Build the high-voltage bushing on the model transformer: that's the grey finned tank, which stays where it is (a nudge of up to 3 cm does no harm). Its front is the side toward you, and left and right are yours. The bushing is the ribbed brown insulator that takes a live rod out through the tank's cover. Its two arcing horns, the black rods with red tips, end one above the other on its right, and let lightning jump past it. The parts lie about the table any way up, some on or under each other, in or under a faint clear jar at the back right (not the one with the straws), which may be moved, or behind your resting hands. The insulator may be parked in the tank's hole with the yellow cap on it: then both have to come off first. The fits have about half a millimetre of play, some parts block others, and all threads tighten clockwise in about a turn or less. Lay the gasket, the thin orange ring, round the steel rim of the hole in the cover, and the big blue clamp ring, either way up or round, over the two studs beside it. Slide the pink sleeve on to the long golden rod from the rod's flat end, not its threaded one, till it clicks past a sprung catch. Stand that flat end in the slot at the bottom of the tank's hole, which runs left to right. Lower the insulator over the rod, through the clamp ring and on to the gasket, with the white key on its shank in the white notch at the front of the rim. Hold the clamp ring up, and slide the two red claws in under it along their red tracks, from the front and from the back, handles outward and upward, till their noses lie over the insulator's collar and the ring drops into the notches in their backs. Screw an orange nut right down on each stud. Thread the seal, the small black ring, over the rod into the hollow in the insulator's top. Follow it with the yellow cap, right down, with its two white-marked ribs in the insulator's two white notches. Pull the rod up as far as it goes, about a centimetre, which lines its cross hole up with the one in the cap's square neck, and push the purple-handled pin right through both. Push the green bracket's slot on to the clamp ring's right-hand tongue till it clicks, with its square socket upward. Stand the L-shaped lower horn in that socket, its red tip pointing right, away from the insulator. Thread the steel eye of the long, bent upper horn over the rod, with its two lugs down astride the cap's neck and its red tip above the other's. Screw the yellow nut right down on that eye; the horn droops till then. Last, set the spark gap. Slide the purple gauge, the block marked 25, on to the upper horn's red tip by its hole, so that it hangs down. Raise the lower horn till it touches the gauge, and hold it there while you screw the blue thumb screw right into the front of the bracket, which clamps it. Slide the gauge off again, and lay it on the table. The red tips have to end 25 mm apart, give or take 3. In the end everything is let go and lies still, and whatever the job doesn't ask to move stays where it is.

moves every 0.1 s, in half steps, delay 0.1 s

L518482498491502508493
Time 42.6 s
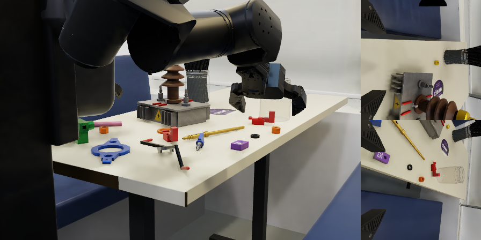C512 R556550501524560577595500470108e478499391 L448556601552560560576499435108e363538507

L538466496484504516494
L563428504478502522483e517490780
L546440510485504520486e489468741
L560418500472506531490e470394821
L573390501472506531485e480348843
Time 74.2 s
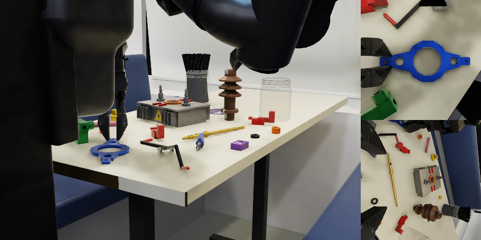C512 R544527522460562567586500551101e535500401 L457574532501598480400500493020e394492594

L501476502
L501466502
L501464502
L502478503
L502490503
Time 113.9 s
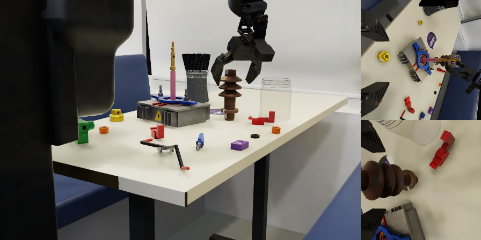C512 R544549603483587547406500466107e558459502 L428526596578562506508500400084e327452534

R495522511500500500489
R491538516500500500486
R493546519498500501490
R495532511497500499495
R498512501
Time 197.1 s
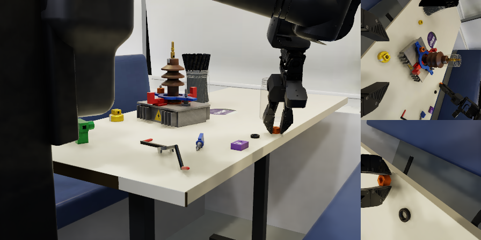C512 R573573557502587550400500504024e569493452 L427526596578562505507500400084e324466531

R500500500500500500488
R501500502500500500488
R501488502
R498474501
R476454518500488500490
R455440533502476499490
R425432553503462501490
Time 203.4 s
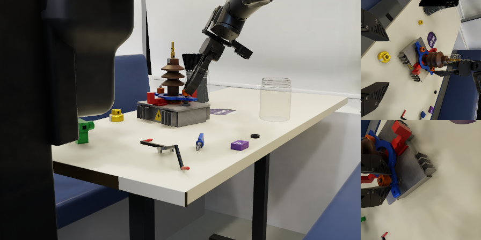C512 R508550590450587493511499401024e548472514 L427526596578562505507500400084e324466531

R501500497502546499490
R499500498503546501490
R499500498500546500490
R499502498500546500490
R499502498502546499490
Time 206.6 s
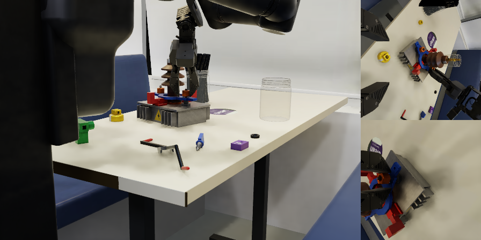C512 R506551589500587550400500500034e559488498 L427526596578562505507500400084e324466531

R512496504500446500500
R509494503500446500500
R508492504500446500500
R502494503500444500500
R502496503502442499500
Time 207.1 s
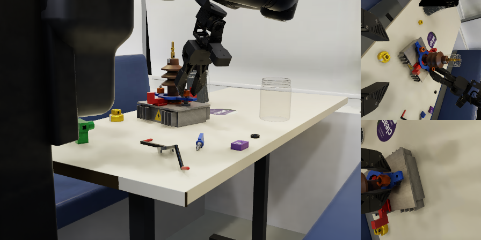C512 R508551590477587545410499456037e560482499 L427526596578562505507500400084e324466531

R502498499501440497493
R507500496499440498493
R509502496499466498494
R511504498499492498500
R499502498500500500479
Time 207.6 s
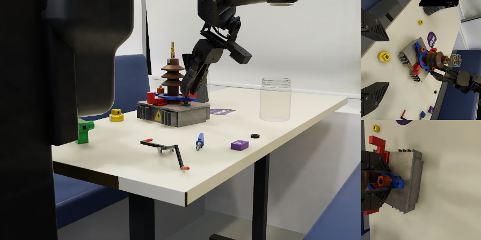C512 R508551590460586531439500421032e560473500 L427526596578562505507500400084e324466531

R499502498500500500479
R499504498500520500484
R500504500500540500488
R499504498500546500488
R499504498500546500488
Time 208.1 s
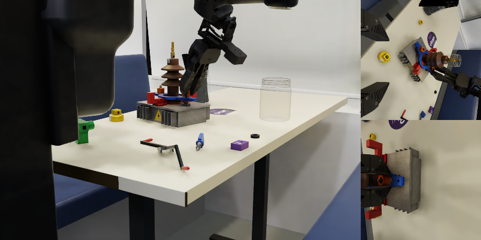C512 R508551590467586537425500434024e560477499 L427526596578562505507500400084e324466531

R500504500498546501490e490558499
R500504500499548503490
R498504501499548503490
R500506500499550503490
R500506500499550503490
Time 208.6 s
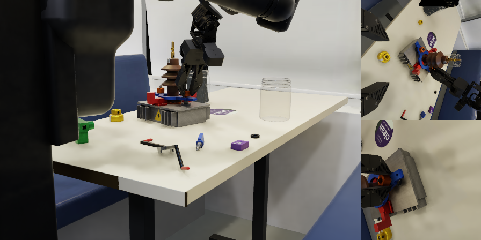C512 R507551590485587548404500471024e558488499 L427526596578562505507500400084e324466531

R498506501499548503490
R498506501500548500490
R498504501500548500490
R498504501500528500490
R499504503501508502490
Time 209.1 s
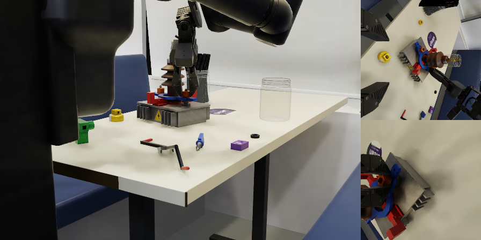C512 R507551589505587550401500511024e557495497 L427526596578562505507500400084e324466531

R501504502
R501504502
R501504502
R501504502
R501504502
R499504503
R501502502500502500514
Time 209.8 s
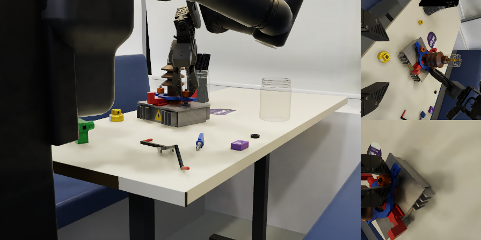C512 R507551589506586550401500513024e557496497 L427526596578562505507500400084e324466531

R501500502500502500508
R501500502500476500513
R498500501498452501508
R511496502500446500506
R512494504502446499500
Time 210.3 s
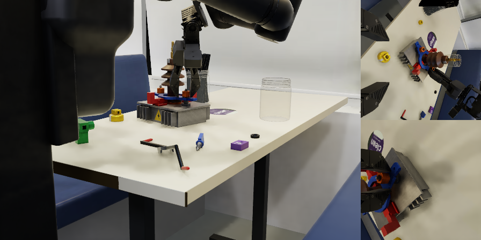C512 R506552589494587550401499490036e558493498 L427526596578562505507500400084e324466531

R511494502500446500500
R508492504499446498500
R504492502500444500500
R501494502502440499500e514436500
R505498497501436497493e513432498
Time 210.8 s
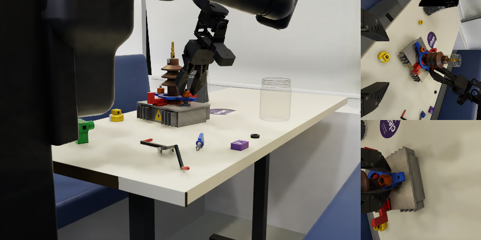C512 R507551590471586542416499446038e559485500 L427526596578562505507500400084e324466531

R510500493499432496493e507438503
R512502492498458497494
R516504494497490495500
R503502498499500498479
R500502500500500500479
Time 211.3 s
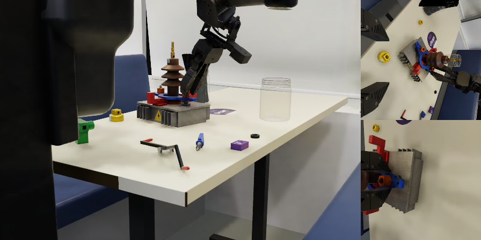C512 R508551590460587530439500421029e560476500 L427526596578562505507500400084e324466531

R497504499500520500484
R500506500500540500488
R498506501501546502488
R498504501501546502488
R498504501501548502490
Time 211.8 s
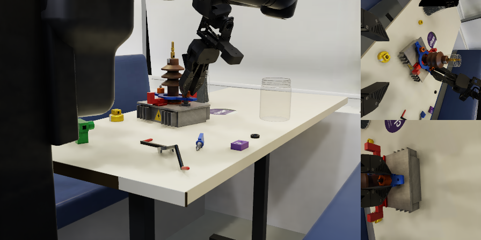C512 R508551590468587538422500437023e560481499 L427526596578562505507500400084e324466531

R498506501499548503490
R498506501499550503490e494528494
R498506501499550503490e501516490
R501506502498550501490
R499506503500548500490
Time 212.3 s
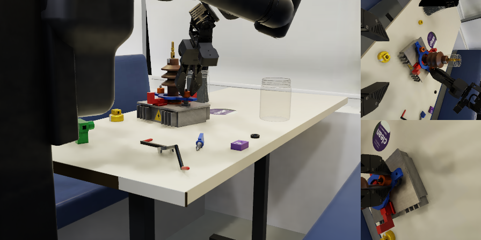C512 R508551589487587548403500475023e558491498 L427526596578562505507500400084e324466531

R499506503501548502490
R499506503501550502490
R499506503500530500490
R499504503500508500490
R501504502
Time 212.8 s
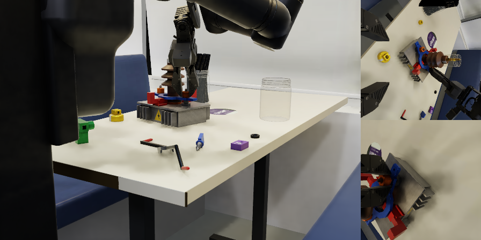C512 R507551589506587550401500512023e556498497 L427526596578562505507500400084e324466531

R501504502
R501504502
R499504503
R499504503
R501504502
R502502503501502502514
R502500503501502502508
R501500502498478501513
R500500500498452501508
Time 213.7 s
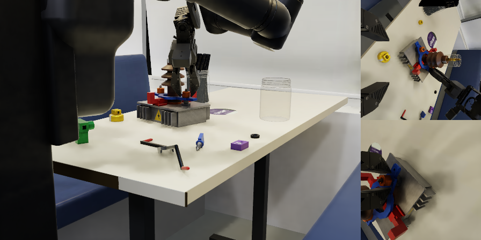C512 R507551590504586550400500509031e556497497 L427526596578562505507500400084e324466531

R511496502500446500506
R512494504502446499500
R509494503502446499500
R507492503500446500500
R504492502500444500500
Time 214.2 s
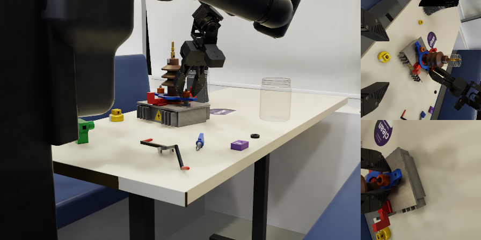C512 R508552590480586546408499461037e558490499 L427526596578562505507500400084e324466531

R501492502499440498500e517426500
R505498497501434497493e517420500
R513498494499430496493e513430501
R515504490498456494494
R516504494498486494500
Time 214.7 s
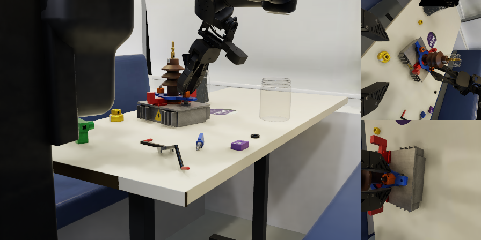C512 R506550590460586532436499423033e560478500 L427526596578562505507500400084e324466531

R505502497499498498479
R502502499498500501479
R499504498498520501484
R501506497500540500487
R499506498500546500487
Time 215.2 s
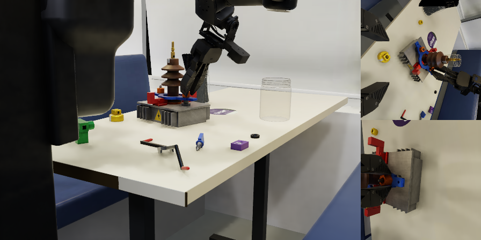C512 R508551590464587534431500428024e560478500 L427526596578562505507500400084e324466531

R499506498499546503487
R499506498499548503490
R499506498499548503490
R499506498499550503490e496526493
R500506500499552503490e502514489
